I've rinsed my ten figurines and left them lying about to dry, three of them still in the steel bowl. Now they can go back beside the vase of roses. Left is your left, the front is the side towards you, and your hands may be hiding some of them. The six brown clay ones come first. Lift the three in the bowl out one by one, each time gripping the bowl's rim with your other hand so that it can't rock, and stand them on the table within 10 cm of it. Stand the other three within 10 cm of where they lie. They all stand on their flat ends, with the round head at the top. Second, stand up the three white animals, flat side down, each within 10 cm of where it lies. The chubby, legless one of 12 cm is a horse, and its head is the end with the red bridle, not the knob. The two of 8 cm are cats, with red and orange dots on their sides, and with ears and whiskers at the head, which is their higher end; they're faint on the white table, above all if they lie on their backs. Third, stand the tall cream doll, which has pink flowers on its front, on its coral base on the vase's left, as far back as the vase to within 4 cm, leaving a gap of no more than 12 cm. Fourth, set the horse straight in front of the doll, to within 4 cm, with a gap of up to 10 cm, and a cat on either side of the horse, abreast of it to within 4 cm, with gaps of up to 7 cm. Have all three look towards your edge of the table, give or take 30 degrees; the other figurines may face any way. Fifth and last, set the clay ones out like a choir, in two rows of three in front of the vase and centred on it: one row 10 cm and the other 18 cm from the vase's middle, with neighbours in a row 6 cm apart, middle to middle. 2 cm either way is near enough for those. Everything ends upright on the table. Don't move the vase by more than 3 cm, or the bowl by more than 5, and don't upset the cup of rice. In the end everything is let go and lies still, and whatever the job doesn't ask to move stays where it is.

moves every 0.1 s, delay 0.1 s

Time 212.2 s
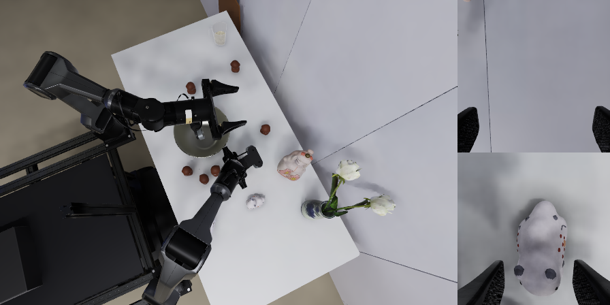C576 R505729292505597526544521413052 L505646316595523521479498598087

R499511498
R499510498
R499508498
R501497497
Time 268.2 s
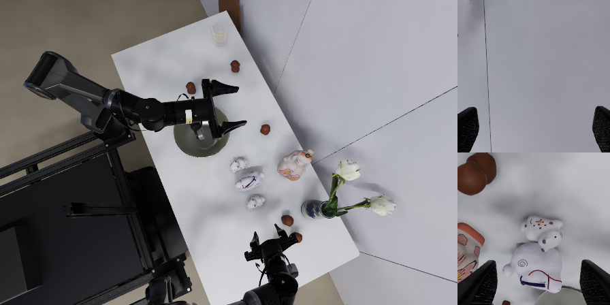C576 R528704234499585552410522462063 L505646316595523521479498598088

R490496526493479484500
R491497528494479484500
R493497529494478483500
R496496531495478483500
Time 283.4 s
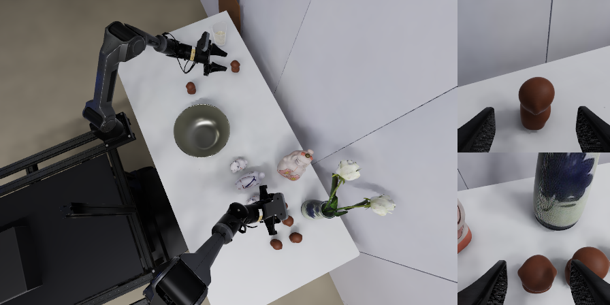C576 R545716253574566514518501402048 L498722401595532495496497400061

L527511499501497502500
L522511500
L516509499
L512507499
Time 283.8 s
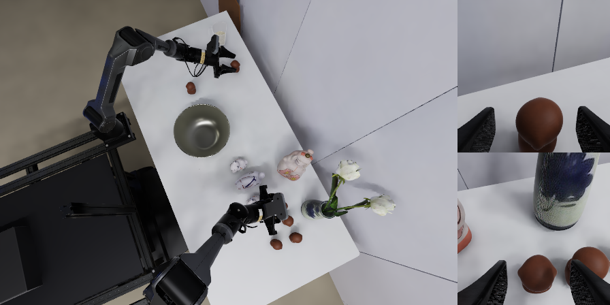C576 R545716253574566514518501402048 L506725401595532499500498400061

L507505498500499502488
L504504498500499502488
L502504498500500502494
L501504498
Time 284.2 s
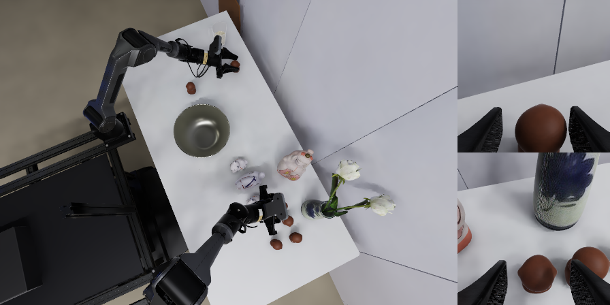C576 R545716253574566514518501402048 L508726401595532500501498400050

L501504498
L501503497
L501502497501501501460
L501501498501501500460
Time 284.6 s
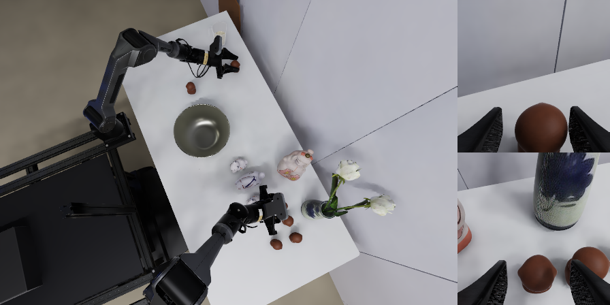C576 R545716253574566514518501402048 L508726401594533500501497400043

L500501499501500500464
L500501499501500500464
L500501499500500500464
L500486499
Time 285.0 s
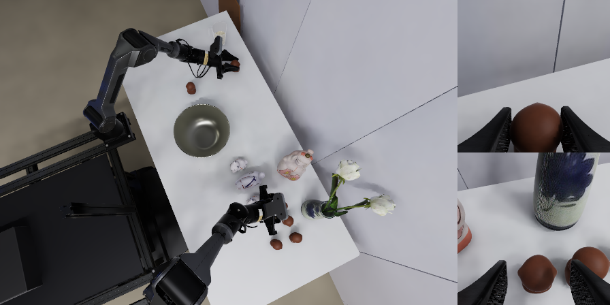C576 R545716253574566514518501402048 L509726401594533500501498400036

L499470499
L499472499
L500477500
L500486500
L500491500
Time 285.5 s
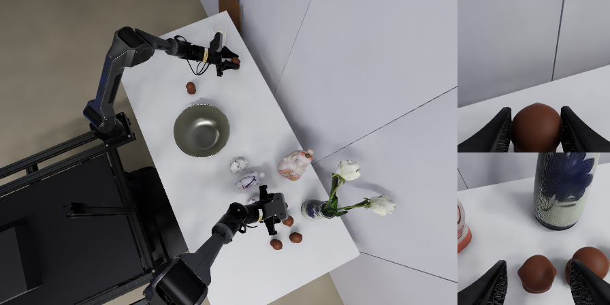C576 R545716253574566514518501402048 L509722401594534500501498400036

L500491500
L500491500
L500492500
L500495500
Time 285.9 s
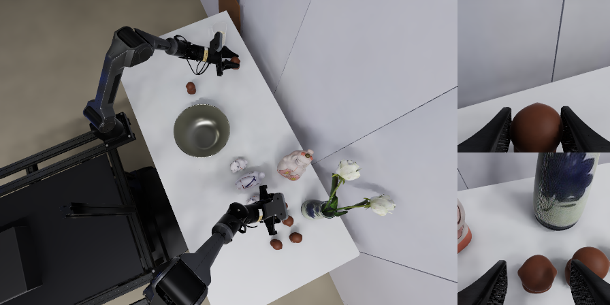C576 R545716253574566514518501402048 L508721401594534500501498400036

L500497500
hold
hold
R498485500505499499500 L504494488500502499490
R496470501511498499500 L509489475501504499490
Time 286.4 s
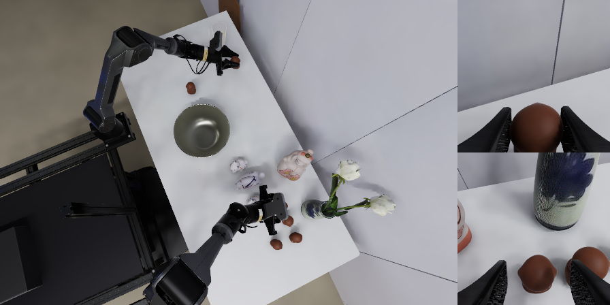C576 R545716253574566514518501402048 L508720401594534500501498400036

R496472502510498499500 L509490476501504498490
R496467501511497498500 L510489476501504498490
R494463500512496497500 L509489477501504498490
R493461499512496497500 L508489477502504498490
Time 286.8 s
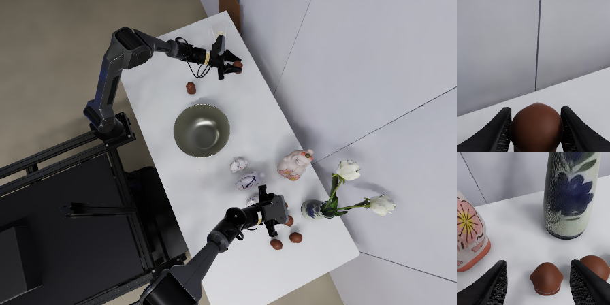C576 R544706254575562523521511403048 L511717393594533496496498400036

R495457500511496496500 L509488474502505498490
R496455501510496495500 L509488473502504498490
R497457501509496494500 L509489474501504498490
R497457501508496493500 L508489473502504498490
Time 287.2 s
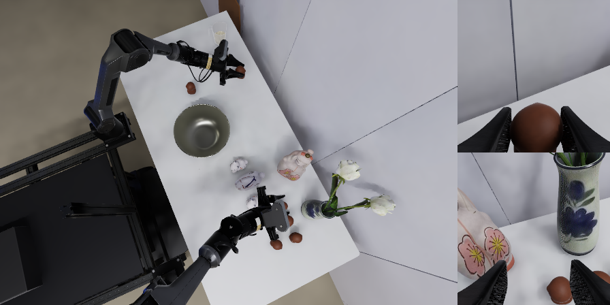C576 R542693254576555534526522406048 L514713384594532491491499400036

R497456500508496492500 L508490473502504498490
R497458500507496492500 L507491474502504498490
R497456499507497492500 L508491473502504498490
R497455499507497492500 L507490472502504498490
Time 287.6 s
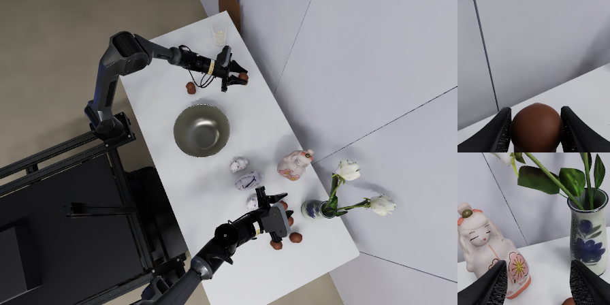C576 R541681255579546541532526409048 L516710376594531487486500401036

R497457499507497492500 L507491474501504498490
R498460498506497492500 L507491473502504499490
R498464498505498493500 L506492474502503499490
R498469498505499494500 L506493475502503499490
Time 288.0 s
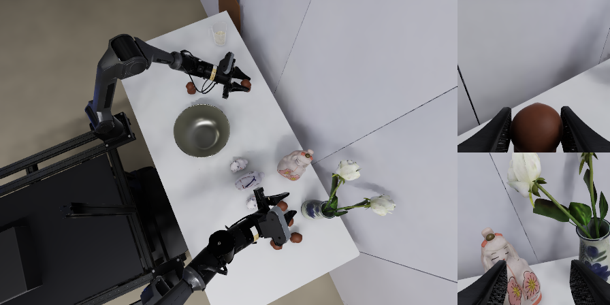C576 R540668254581536546538528412048 L518707365594530481480501402036

R499477499504499496500 L504496484
R500485499503500498500 L503497488
R500490499 L503498490501501500490
R500492499 L503498490
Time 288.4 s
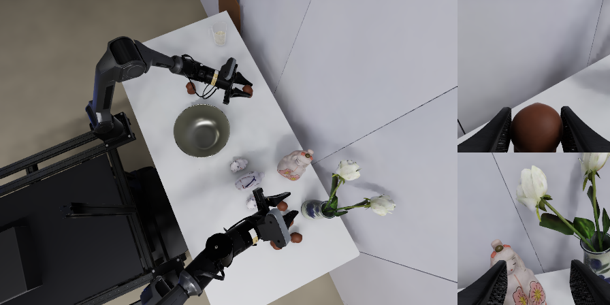C576 R540663254582532548540529413048 L519705358593529478477502403036

R501493499 L503498491501501500490
R501493499 L502498492
R500494500 L502498493501501500490
R500496500 L502499493
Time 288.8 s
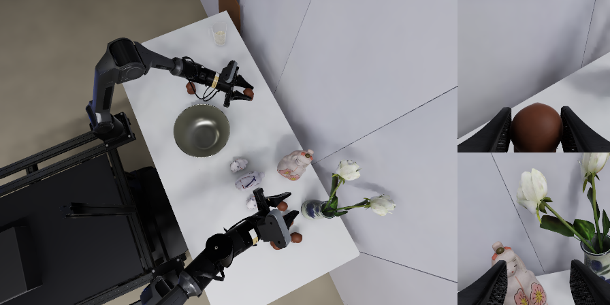C576 R540662254582532548540530413048 L520704355593529477475503403036

R500498500 L503499492501501499490
L502499495
L501500498
hold
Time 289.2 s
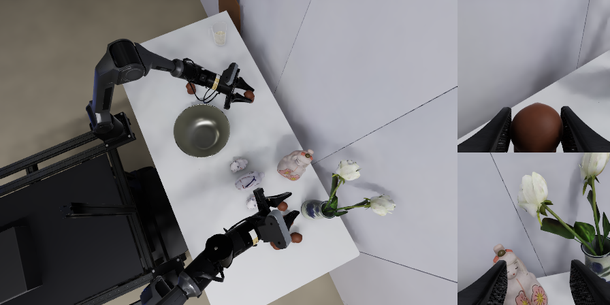C576 R540661254582531548539531413048 L520704353593529475473503404036

hold
hold
hold
L503496486502502500490
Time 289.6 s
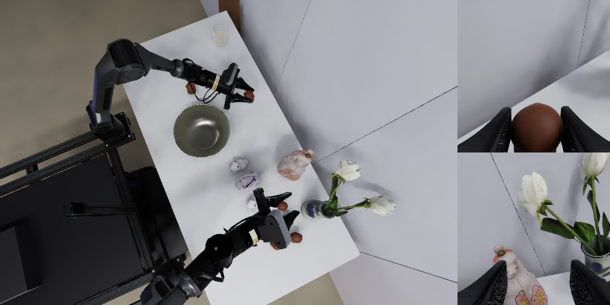C576 R540661254582531548539531413048 L520704353593529476474503404036

L505494471502504500490
L507492459502506500490
L507493456502506499490
L506494457502506500490
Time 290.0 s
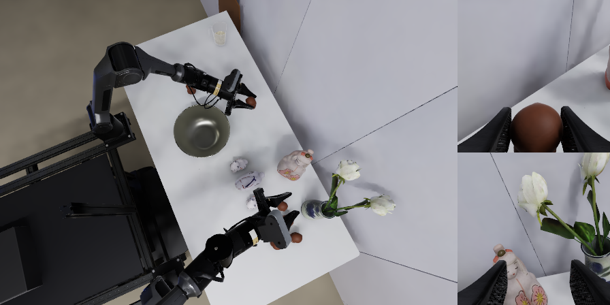C576 R540661254582531548539531413048 L522702343591529472469505405036

L506495459502505500490
L506495459503505501490
L506496458503506500490
L506496458503506500490
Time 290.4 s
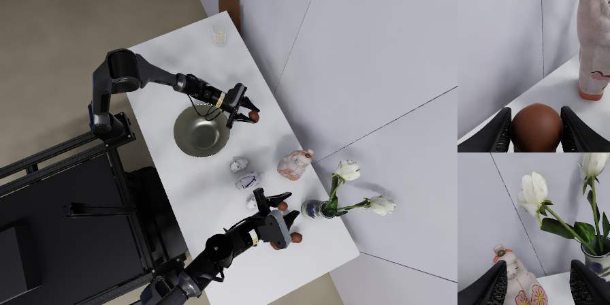C576 R540661254582531548539531413048 L523700328589529466462507408036

L507495458503505500490
L508493458503505500490
L508493458502505500490
L508493459502505500490
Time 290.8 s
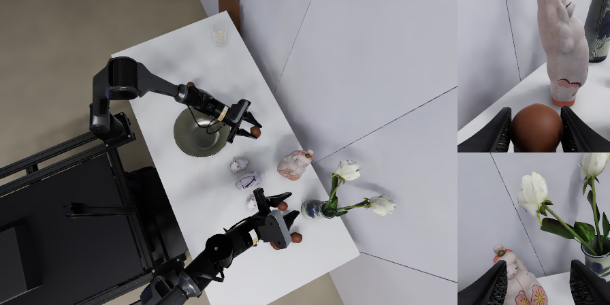C576 R540661254582531548539531413048 L524700315587531461456509411036

L508494459502504500490
L508496458502504500490
L508499458502504500490
L508501458502504501490
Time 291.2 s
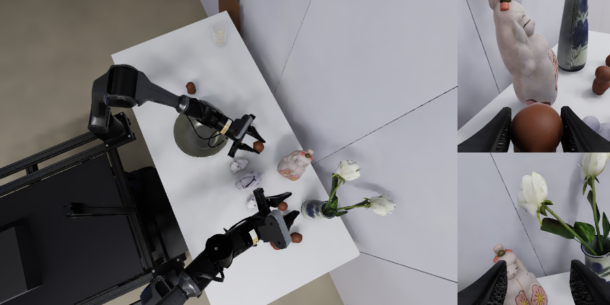C576 R540661254582531548539531413048 L526698301584532456451511414036

L509505458501504501490
L509507458501504502490
L509508458501503502490
L509509458501503502490
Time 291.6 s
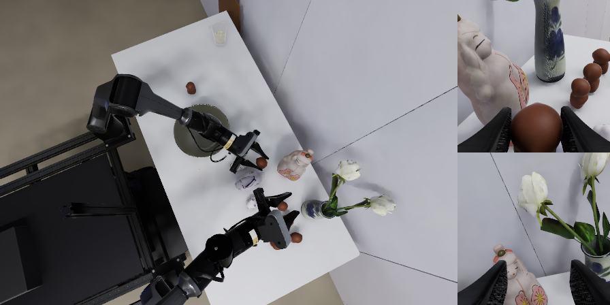C576 R540661254582531548539531413048 L528697286582532452446513417036

L510509457500502502490
L511511458500502502490
L511512458499502502490
L512514459
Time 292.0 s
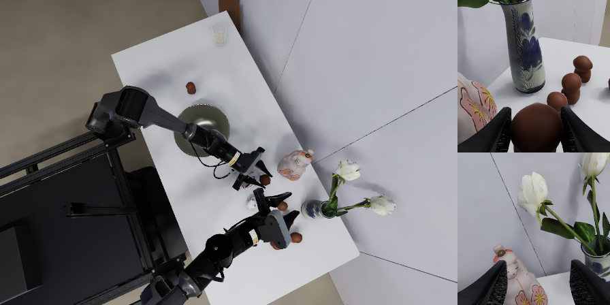C576 R540661254582531548539531413048 L531699270579533449442513420036

L512515459498501503490
L513518460498500503490
L514520461498500503490
L514522462497499503490
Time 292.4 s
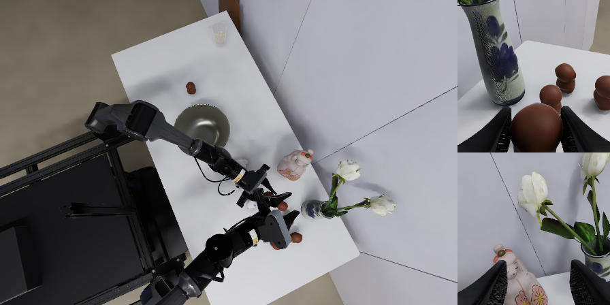C576 R540661254582531548539531413048 L534703256578533446440511421036

L513524463496499503490
L510526464496499504490
L508527464496499504490
L505527464496499504490
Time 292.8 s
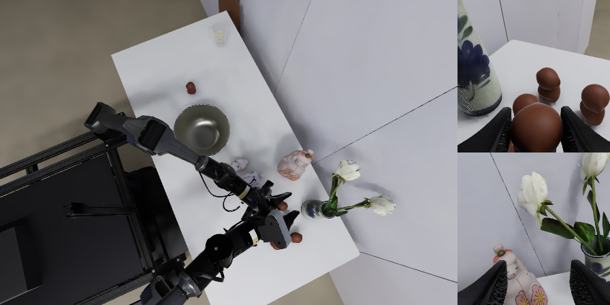C576 R540661254582531548539531413048 L538710244577533445440507420036

L503528464496499504490
L501531470497499503490
L500534476498499503490
L500528487
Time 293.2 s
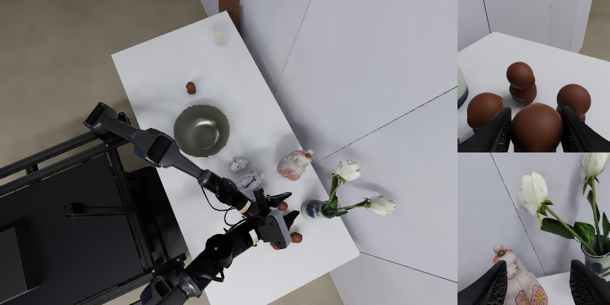C576 R540661254582531548539531413048 L538719232576534444440502420036

L501520495
L502512500
L503507500
L502506500
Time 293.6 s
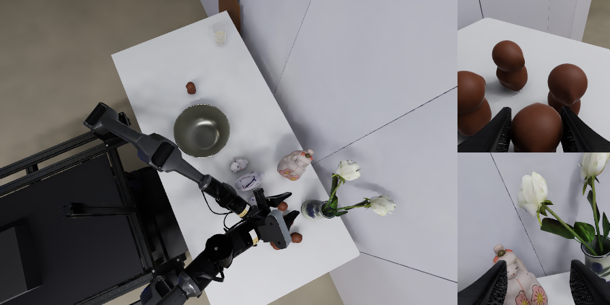C576 R540661254582531548539531413048 L538725230576535445441500419036

L502507501
L502506501500500499520
L501504500500500499520
L501504500500500499516
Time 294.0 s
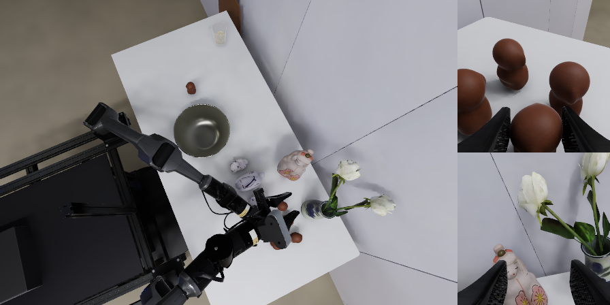C576 R540661254582531548539531413048 L538726230576535445441501419045

L501505500
L501505500
L500505500
L500503500
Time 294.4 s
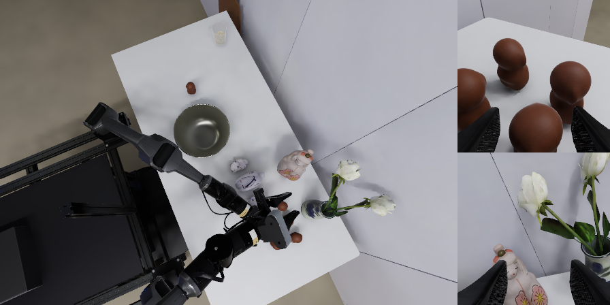C576 R540661254582531548539531413048 L538727230576534445441501419054

L495493504
L490485507500501500500
L484475513
L481464516
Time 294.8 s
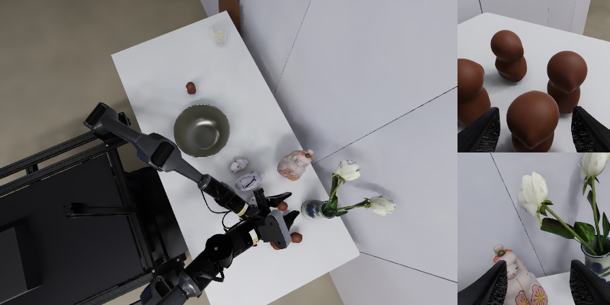C576 R540661254582531548539531413048 L535727231575536445440501420054

L487469514
L495479509
L500491506
L501497506
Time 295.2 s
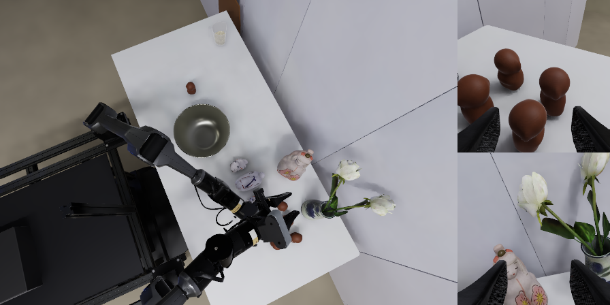C576 R540661254582531548539531413048 L531719233575534443439501420054

L501497506
L502496505
L502495503
L501496502
